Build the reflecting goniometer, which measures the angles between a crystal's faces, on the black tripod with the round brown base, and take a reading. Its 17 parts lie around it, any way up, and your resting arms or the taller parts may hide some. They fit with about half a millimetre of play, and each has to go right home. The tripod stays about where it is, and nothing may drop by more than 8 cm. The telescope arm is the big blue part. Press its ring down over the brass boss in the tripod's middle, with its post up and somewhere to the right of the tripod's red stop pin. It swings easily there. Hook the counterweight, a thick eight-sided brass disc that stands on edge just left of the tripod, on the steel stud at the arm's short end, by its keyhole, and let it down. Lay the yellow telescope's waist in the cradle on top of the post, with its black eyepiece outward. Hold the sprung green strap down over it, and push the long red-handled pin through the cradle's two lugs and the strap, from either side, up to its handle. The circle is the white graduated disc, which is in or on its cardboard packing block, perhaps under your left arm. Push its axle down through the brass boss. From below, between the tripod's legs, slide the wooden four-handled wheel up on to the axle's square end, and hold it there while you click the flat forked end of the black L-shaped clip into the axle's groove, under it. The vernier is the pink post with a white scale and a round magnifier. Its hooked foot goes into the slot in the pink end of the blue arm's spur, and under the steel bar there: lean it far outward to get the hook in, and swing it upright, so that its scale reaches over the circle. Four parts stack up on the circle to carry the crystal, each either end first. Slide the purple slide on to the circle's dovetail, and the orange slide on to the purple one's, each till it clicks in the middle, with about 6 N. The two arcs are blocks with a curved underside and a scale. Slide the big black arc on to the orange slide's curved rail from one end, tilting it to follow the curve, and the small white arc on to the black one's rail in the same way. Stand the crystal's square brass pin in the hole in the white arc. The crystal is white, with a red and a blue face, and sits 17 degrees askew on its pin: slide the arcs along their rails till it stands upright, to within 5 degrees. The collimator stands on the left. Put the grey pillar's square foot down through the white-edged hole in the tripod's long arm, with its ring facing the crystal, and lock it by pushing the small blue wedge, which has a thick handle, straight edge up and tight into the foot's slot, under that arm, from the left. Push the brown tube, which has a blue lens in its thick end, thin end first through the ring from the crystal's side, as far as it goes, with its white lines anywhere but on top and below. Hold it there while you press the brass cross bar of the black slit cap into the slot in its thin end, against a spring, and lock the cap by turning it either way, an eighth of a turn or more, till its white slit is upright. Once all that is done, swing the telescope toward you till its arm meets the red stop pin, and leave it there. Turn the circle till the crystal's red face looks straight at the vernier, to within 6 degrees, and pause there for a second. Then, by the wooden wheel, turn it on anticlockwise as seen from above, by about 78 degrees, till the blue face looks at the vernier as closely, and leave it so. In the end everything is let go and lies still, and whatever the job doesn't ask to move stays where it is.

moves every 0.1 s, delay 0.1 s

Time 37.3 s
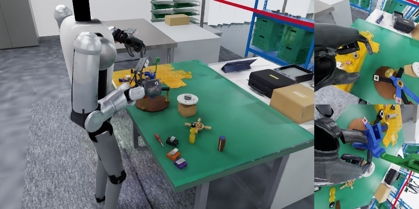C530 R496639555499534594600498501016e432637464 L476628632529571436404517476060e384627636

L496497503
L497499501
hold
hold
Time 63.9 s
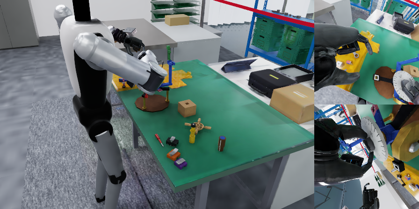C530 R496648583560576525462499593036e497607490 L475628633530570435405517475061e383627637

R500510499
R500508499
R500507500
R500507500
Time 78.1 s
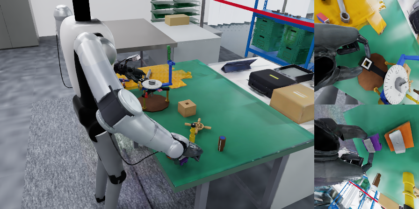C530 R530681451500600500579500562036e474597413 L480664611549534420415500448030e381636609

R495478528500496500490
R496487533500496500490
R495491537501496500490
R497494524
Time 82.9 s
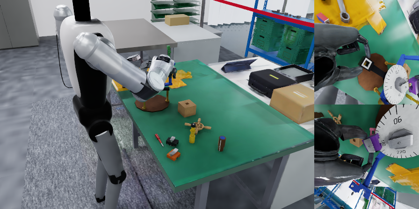C530 R511652574499600503542497591036e493614485 L480664611549534420415500448030e381636609

R499498506500499500490
R499499505
R499499505
R499499505
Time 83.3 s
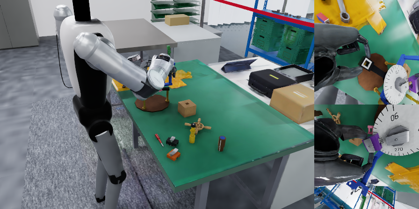C530 R511651577499600503541498591036e493613488 L480664611549534420415500448030e381636609

R500499503
hold
hold
hold
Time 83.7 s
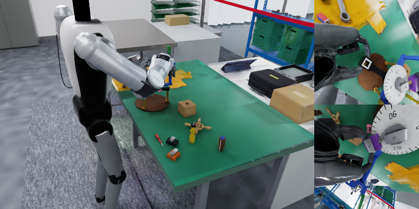C530 R511651577499600503541497591036e493613489 L480664611549534420415500448030e381636609

R498500501500498499490
R497500502500497499490
R497499502
R497499502
R496500502
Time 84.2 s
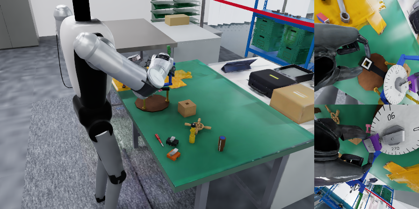C530 R510651578500600503538497592036e493612489 L480664611549534420415500448030e381636609

R496500502
R497500501
R498500500
hold
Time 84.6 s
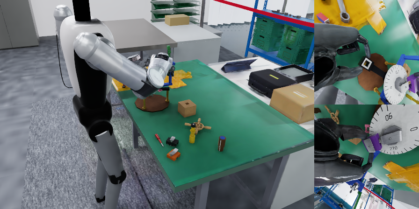C530 R509651579500600503538497592036e493613489 L480664611549534420415500448030e381636609

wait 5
R499500500
R498500500
R497500500
R497500501
hold
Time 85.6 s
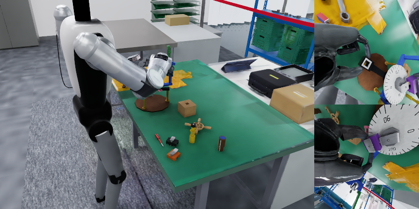C530 R508651578500600503538497592036e492613489 L480664611549534420415500448030e381636609

R499500502
hold
R499499501
R499499500
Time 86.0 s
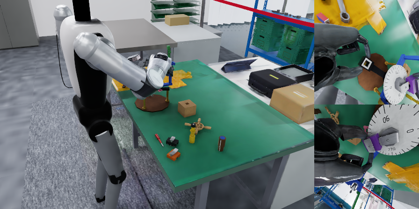C530 R508651579500600503539497592036e492613489 L480664611549534420415500448030e381636609

R498499500
hold
R499500501
hold
R499500502
R499499502
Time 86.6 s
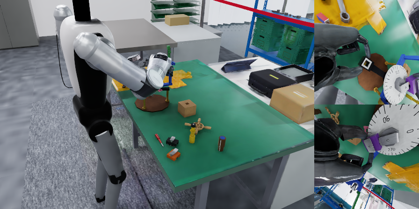C530 R508651579500600503539497592036e492613489 L480664611549534420415500448030e381636609

R498499501
R498499500
R498499500
R497499501
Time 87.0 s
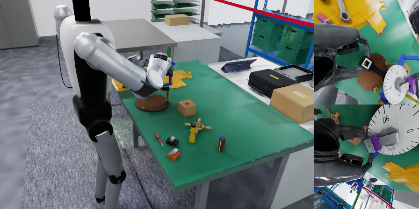C530 R508651579500600503539497592036e492613489 L480664611549534420415500448030e381636609

R497499502500499499490
R497500502
R496500502
R496499502
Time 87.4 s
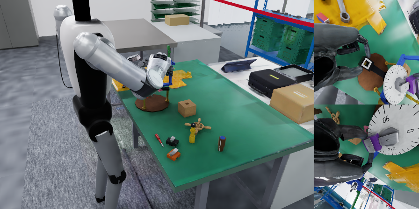C530 R508651579501600503539497592036e492613489 L480664611549534420415500448030e381636609

R496499502
R496500502
R496500502
R496499502
R496499502
R496500502
R497500502
R496500502
R496499501
R496499501
R496500502
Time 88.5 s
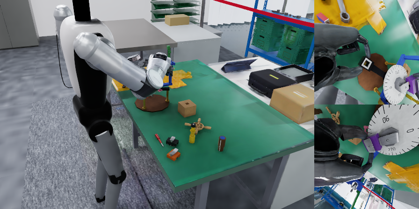C530 R508651579502600503539497592036e492613489 L480664611549534420415500448030e381636609

R497500502
R499500501
R500499500
R501499500
hold
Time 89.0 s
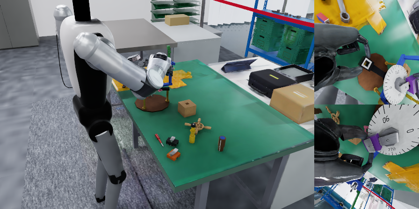C530 R508651579501600503538497592036e492613489 L480664611549534420415500448030e381636609

hold
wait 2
R501500500501499501490
R503500500
R503500500
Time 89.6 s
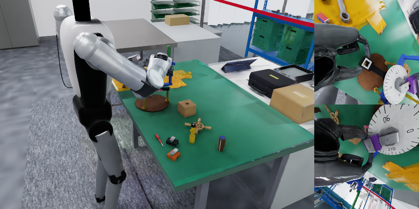C530 R508651579500600504537497593036e493613489 L480664611549534420415500448030e381636609

hold
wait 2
R499500500
R498500500
hold
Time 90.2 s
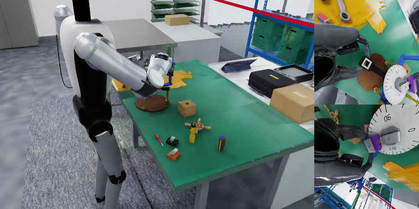C530 R508651579500600504537496593036e493613489 L480664611549534420415500448030e381636609

R499500501
R499500501
R498500500
hold
R498500499
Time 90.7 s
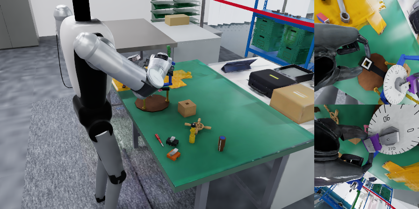C530 R508651579500600504537496593036e493613489 L480664611549534420415500448030e381636609

hold
R499500500
R499500501
R499500502
hold
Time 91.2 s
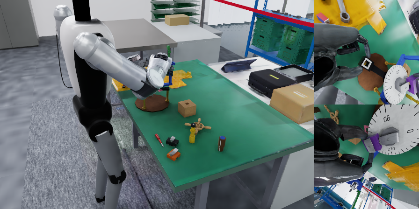C530 R508651579500600504537496593036e493613489 L480664611549534420415500448030e381636609

R499500500
R498500500
R498500500500500499490
hold
hold
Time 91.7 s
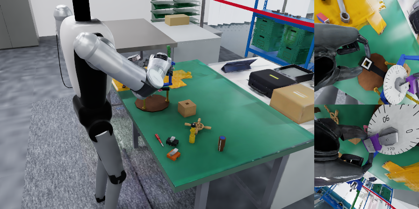C530 R508651579501600504537496593036e492613489 L480664611549534420415500448030e381636609

R498500501
R497500501
R498500501
R498499501
hold
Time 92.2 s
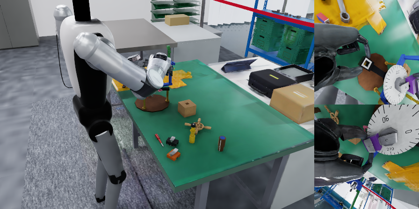C530 R507651579501600503538496593035e492613489 L480664611549534420415500448030e381636609

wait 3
R501499500
R503499499
R503499499
R503499499
R503500499
R503500499
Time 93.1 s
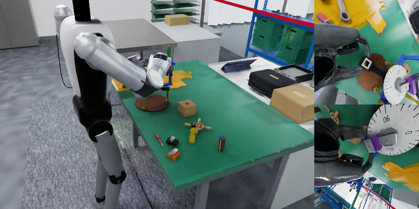C530 R507651579501600504537496593035e492613489 L480664611549534420415500448030e381636609

R502500500
R502500500
R502500499
R502500499
R502500500
R502500500
R502500499
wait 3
R503500498501502500490
R504500497501504500490
R503501498501503500490
R501502499
hold
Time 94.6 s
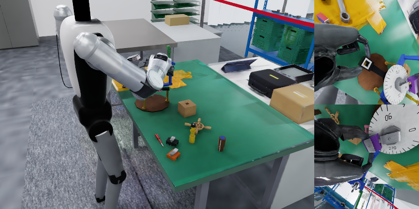C530 R508650578501600505540495592035e492614488 L480664611549534420415500448030e381636609

hold
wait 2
R500501498499502500490
R499501497498504501490
R498500498
